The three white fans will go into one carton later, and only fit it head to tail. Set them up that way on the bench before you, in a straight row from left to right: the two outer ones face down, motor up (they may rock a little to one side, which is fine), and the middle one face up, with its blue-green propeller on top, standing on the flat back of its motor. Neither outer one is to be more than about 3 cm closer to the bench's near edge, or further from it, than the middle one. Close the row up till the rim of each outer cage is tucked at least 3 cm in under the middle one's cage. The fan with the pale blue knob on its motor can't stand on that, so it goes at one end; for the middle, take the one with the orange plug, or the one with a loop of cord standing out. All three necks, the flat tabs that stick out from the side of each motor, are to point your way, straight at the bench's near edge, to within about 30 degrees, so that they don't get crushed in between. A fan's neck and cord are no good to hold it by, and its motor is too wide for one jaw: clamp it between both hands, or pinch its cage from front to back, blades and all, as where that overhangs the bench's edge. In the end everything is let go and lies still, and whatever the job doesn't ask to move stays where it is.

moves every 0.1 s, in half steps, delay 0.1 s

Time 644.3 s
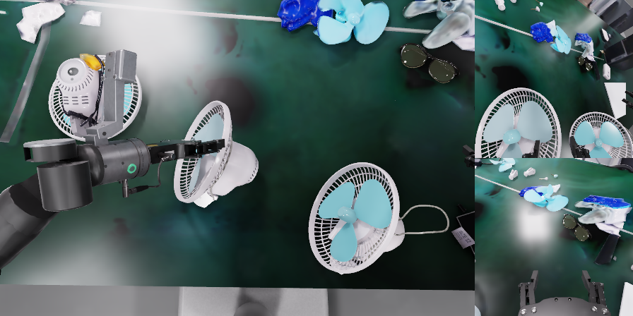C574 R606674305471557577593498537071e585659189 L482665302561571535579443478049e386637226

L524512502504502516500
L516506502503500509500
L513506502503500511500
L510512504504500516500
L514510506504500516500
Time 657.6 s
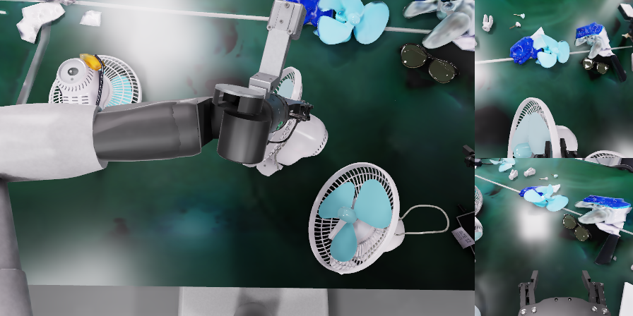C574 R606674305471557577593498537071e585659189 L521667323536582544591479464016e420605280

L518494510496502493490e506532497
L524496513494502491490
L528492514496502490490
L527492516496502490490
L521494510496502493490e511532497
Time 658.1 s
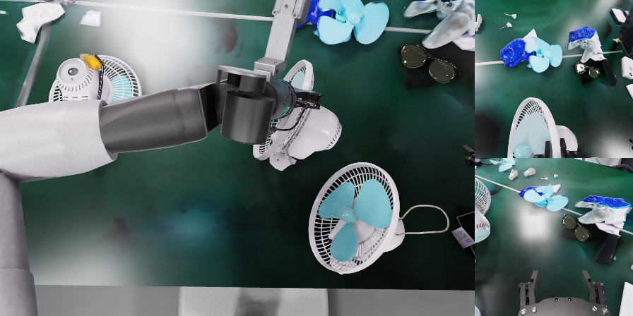C574 R606674305471557577593498537071e585659189 L526665326542581540589472463016e422609280

L521496510496500493490e513538496
L527496510496500490490
L530494513496502490490
L527492516496504490490
L520494512497502491490e513526496
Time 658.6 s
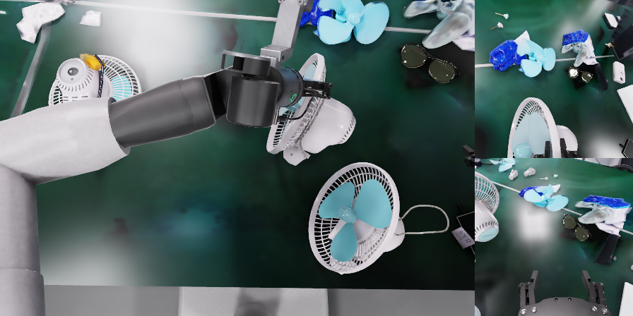C574 R606674305471557577593498537071e585659189 L532664330549579537586465463016e425614279

L520496512497502491490e514532494
L527500510493502490490
L530498513493502490490
L530496516496502490490
L521496510497502491490e516520496
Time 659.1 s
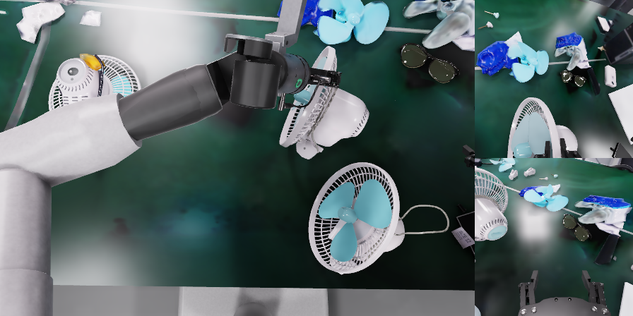C574 R606674305471557577593498537071e585659189 L537664334554577534583458463016e428618279

L520502509496502490490e514524494
L524506510493502487490
L527508513493502487490
L507502513493502484490
L487498510490502482490
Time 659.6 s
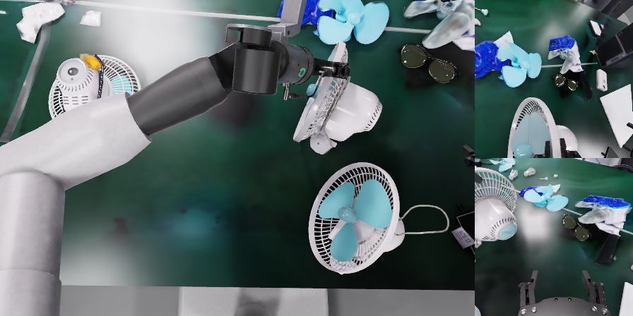C574 R606674305471557577593498537071e585659189 L541665337561573530578450463016e430622279

L473496512489500480490
L482498510493498487490e480524486
L484498507494498486490e485526484
L486496506492500480490
L476498510490500479490
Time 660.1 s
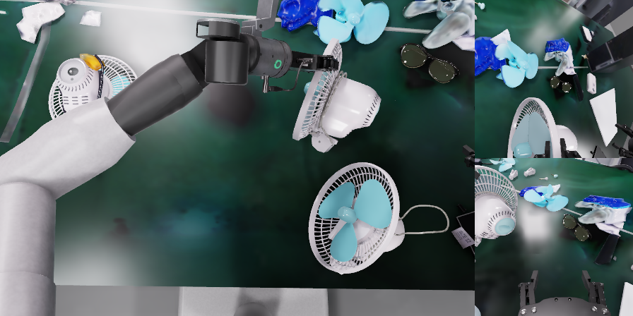C574 R606674305471557577593498537071e585659189 L536664339572565525569436466016e425626275

L473500512490498482490
L474500511492500483490
L477500511492500483490
L476500512492498483490
L474500511492498483490
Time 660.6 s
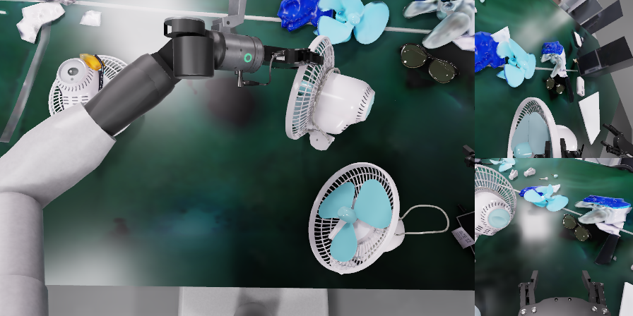C574 R606674305471557577593498537071e585659189 L529665343580556521560425471015e419628272

L482498507493500487490
L483500508493500487490
L482500510493500484490
L476504512492500483490
L476504512493500484490e497516489
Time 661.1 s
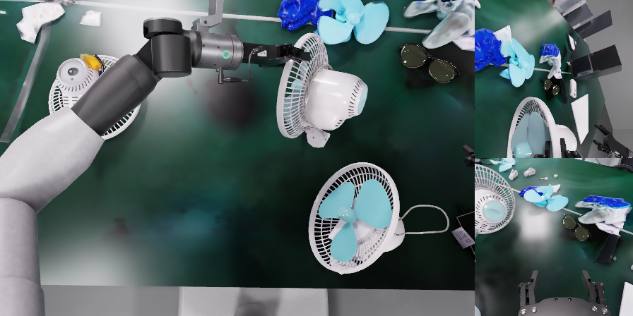C574 R606674305471557577593498537071e585659189 L524666345586547518551417475015e417630270

L482502510494498489490e499516490
L484506507494498489490
L486508503493500487490
L484510504493500487490
L484510504493500490490
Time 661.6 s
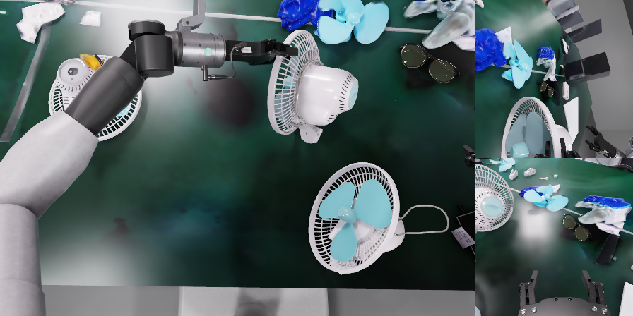C574 R606674305471557577593498537071e585659189 L519667348591539517542412479014e417632269

L487510504494500491490
L489508503496500493490
L491508503496500493490
L493508501494500494490
L494508500
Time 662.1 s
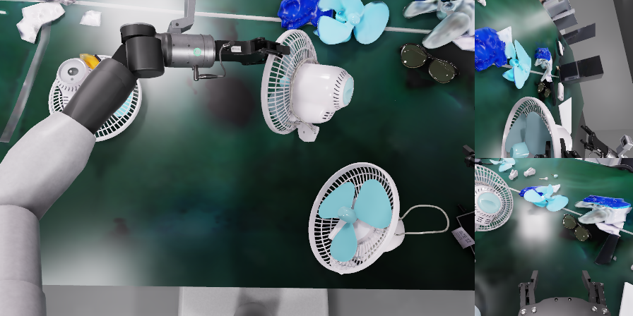C574 R606674305471557577593498537071e585659189 L516668349593534516536409481014e417633268

L496508499497500497490
L496508499497500494490
L494510500497500494490e499492504
L494510500e497490506
L493510499496502499490
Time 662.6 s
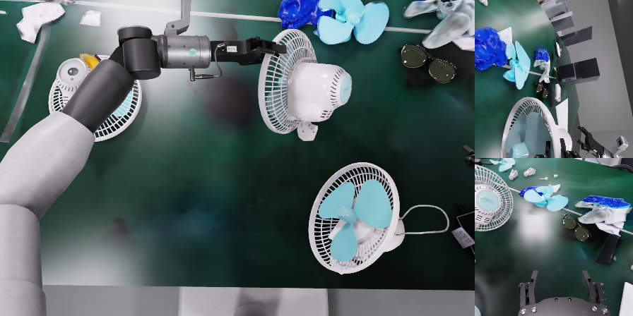C574 R606674305471557577593498537071e585659189 L515668350594531516533407482014e417632269

L492510500496500496490
L493510501
L494512500496500496490
L494512500
L494512500496500496490
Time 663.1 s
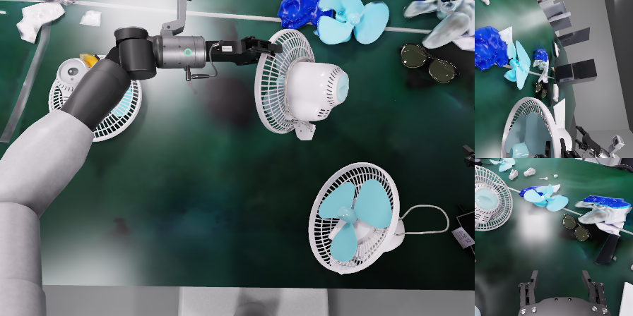C574 R606674305471557577593498537071e585659189 L513669350595528515530406484014e417632269

L494512500
L496510499
L499508496
L499508496e497492503
L499508496e499492504
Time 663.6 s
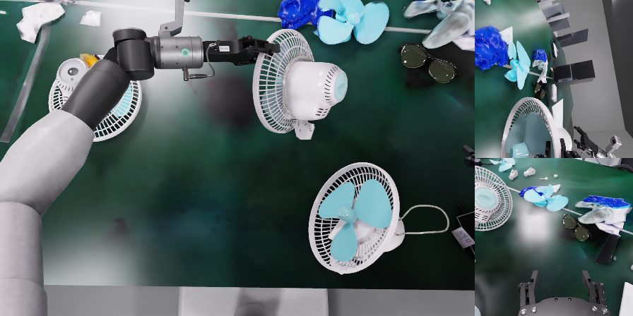C574 R606674305471557577593498537071e585659189 L513669351595526515528405485014e418632269

L499510496
L499508496
L500508497
L500508497
L500508497
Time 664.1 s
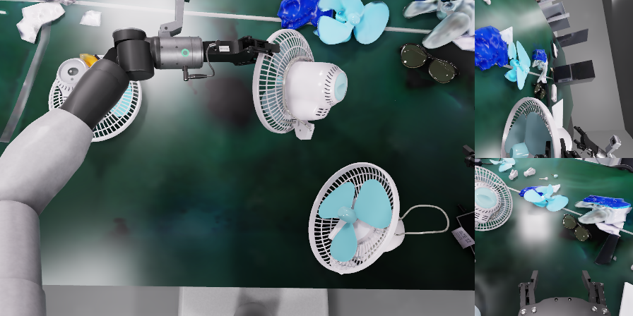C574 R606674305471557577593498537071e585659189 L513670351596526515528405485014e417631269

L500506497
L500506497
L491506503499496501514
L482504510499490504508
L476510512499490504509
L479502513500492500500
L480504511500492500500
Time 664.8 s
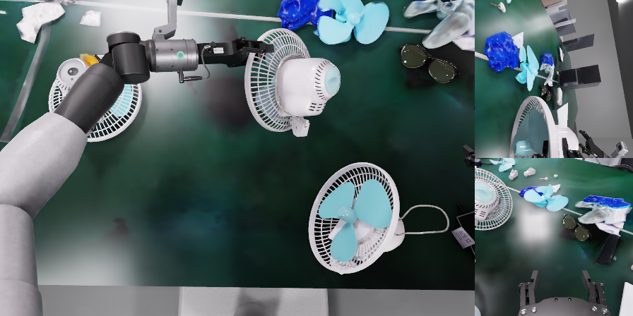C574 R606674305471557577593498537071e585659189 L508673353593530520532406488023e415632268

L480504511499494501500
L483504511500494500505
L481504515500492500505
L479508515500492500500
L483504511500494500500
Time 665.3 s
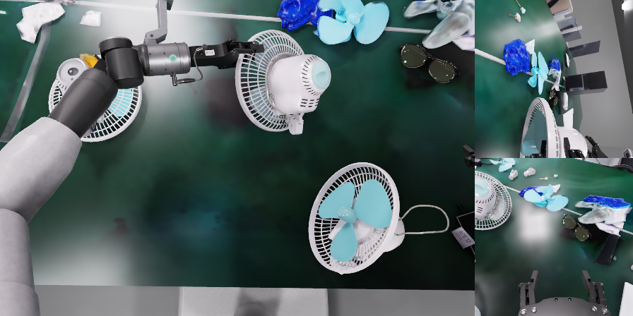C574 R606674305471557577593498537071e585659189 L503677355591533525536407491028e413632267

L481506513500492500500
L481508515500492500500
L483508514500492500500
L486506511500494500500
L486508511500494500508
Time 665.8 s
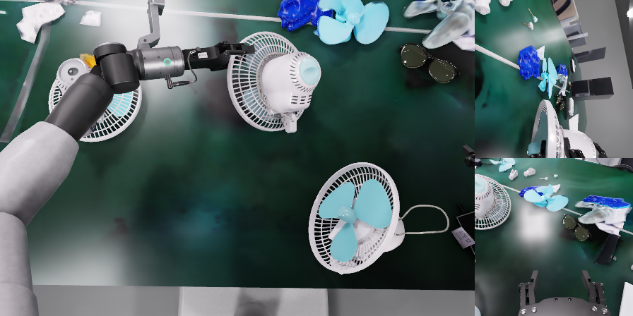C574 R606674305471557577593498537071e585659189 L498682357589536529539408494028e412633265

L484510513500492500508
L483514514500492500506
L487508510500494500500
L490508510500492500507
L490512510500492500506
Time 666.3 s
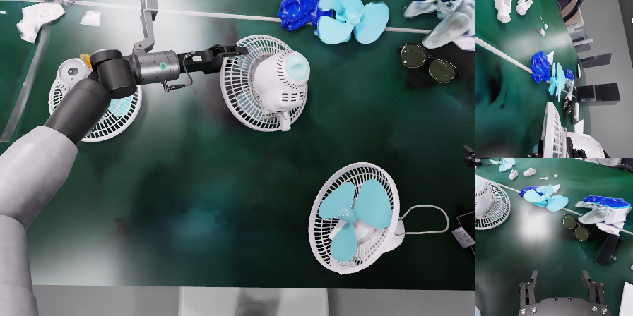C574 R606674305471557577593498537071e585659189 L494687359586538534541409498039e412634264

L489514511500492500500
L493510510
L494510508500494500506
L496512510500494500506
L494512508500494500500
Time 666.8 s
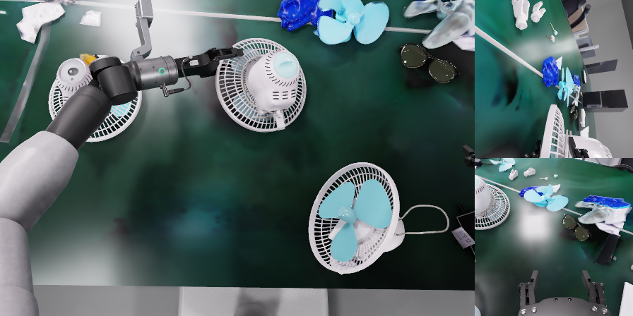C574 R606674305471557577593498537071e585659189 L491692360583541538544410501048e412636263

L497510508500494500500
L499504507
L500502506500494500506
L500502508500494500506
L500502506501494499500
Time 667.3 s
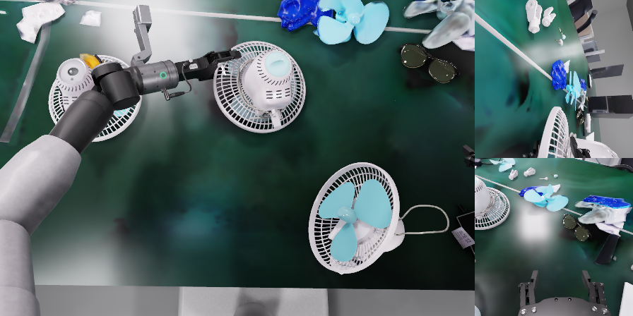C574 R606674305471557577593498537071e585659189 L490697361580543541546411504053e412637263

L500502508501494499500e504512493
L503498506
L504494507500496497500
L504496507
L504498507
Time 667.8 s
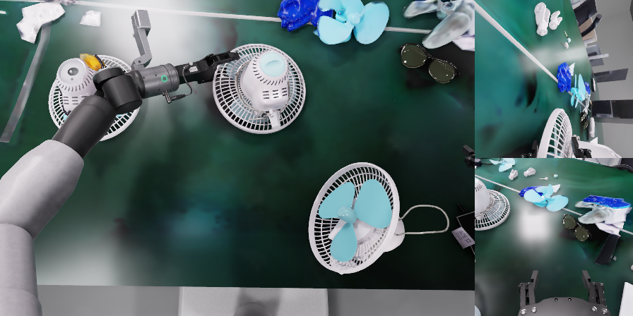C574 R606674305471557577593498537071e585659189 L488699361578545544547412506054e413639262

L506498506
L504498504500498497500
L504498504
L501502504501496499500
L501498504
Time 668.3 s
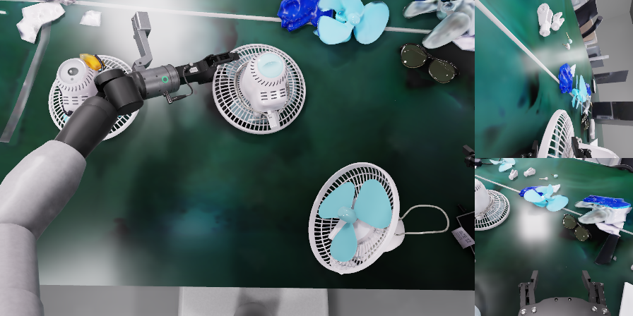C574 R606674305471557577593498537071e585659189 L488701362577544545546412507054e413639262

L504500501500500500506
L503498503501500499506
L501500504
L501502504
L503504503
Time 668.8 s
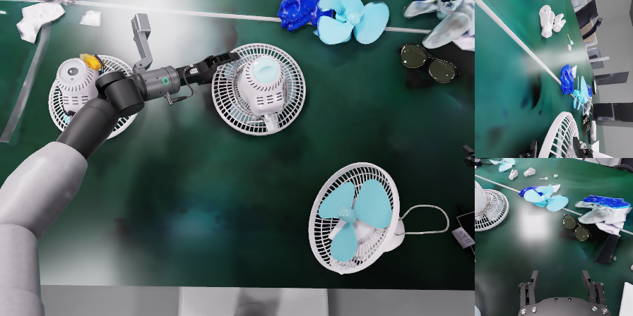C574 R606674305471557577593498537071e585659189 L488702362577544546547412506060e414640262

L504504501
L504500501
L504498501
L504496501
L504494501
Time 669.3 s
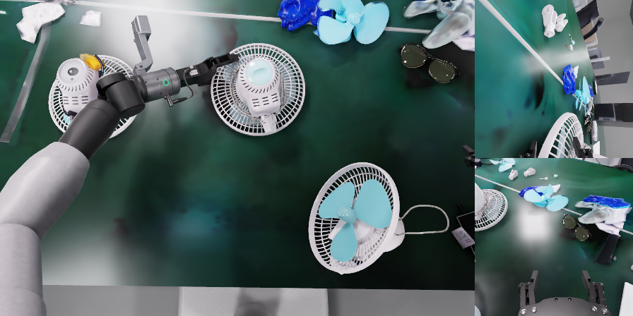C574 R606674305471557577593498537071e585659189 L488703362577544546547412506060e415640262

L503494503
L503496503
L501496501
hold
hold
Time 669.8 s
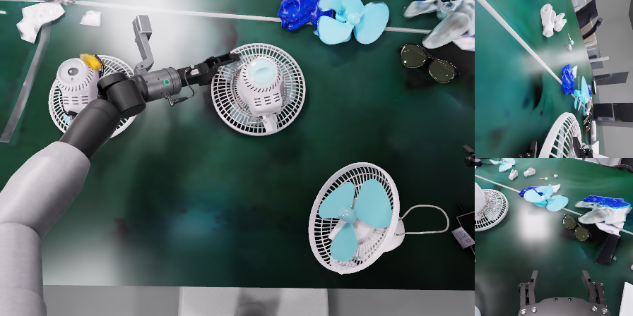C574 R606674305471557577593498537071e585659189 L489703362578543546546411506060e415640262

hold
hold
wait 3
L489496500
L477492500
L475492500
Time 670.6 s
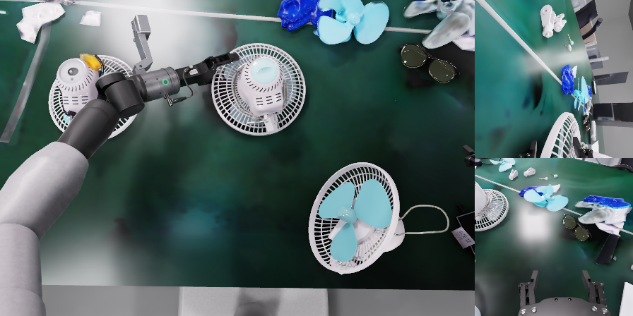C574 R606674305471557577593498537071e585659189 L487702362577544546546412506060e414640262

L476488496
L477486491
L473488490
L475490488
L476468473503506500500
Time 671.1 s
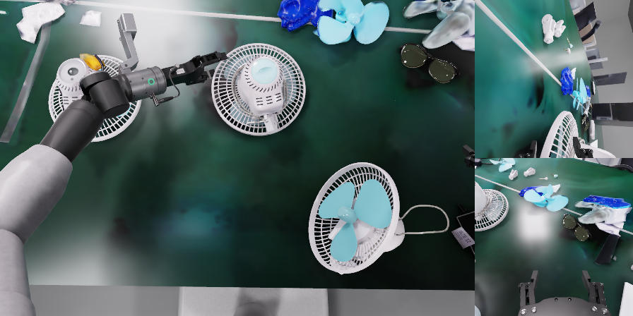C574 R606674305471557577593498537071e585659189 L480699361577543546546411506060e406637258

L479446456508512500500
L488426442516516499496
L498418429520520500500e438484446
L516426417520520500493e445490441
L528436408518518499495
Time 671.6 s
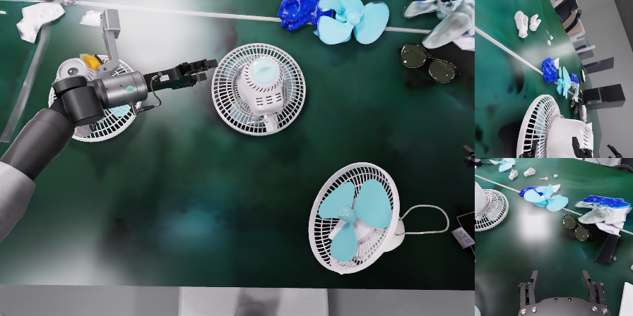C574 R606674305471557577593498537071e585659189 L479681346583538540546412488055e395633249

L528466428513514499494
L517484455507508499500
L513494470503504500500
L513494473503504500500
L513492473503506500500
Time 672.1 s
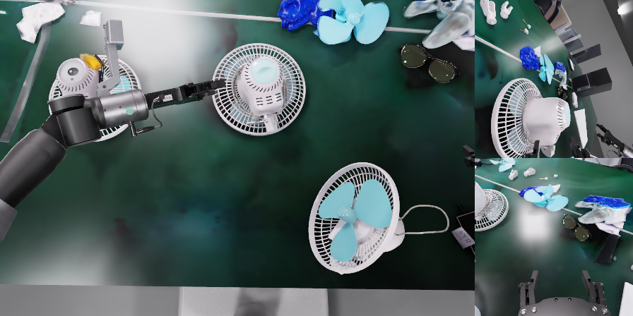C574 R606674305471557577593498537071e585659189 L484676334586535537544413478050e388631242

L513492473506506500500
L513492473506504500500
L512494475503504500500
L510496473503504500500
L512494475503504500500
